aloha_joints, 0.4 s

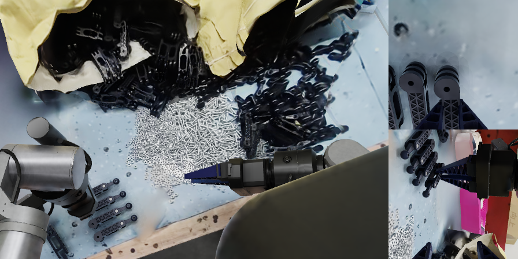R joints -2 -19 19 -76 74 -51 -112, 298 -6 130, 28 91 -31, 9 29 95, 40. L joints -33 26 -29 -67 36 76 -30, 367 206 32, 0 0 -100, 99 11 0, 14. Camera 126 56 998, 29 -11 -95, -36 -93 0
[-0.575, 0.450, -0.503, -1.166, 0.636, 1.328, -0.531, 0.13, -0.041, -0.337, 0.329, -1.333, 1.298, -0.895, -1.954, 0.39]

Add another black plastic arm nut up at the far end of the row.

[-0.584, 0.435, -0.507, -1.120, 0.633, 1.298, -0.514, 0.00, -0.041, -0.337, 0.329, -1.333, 1.298, -0.895, -1.954, 0.39]
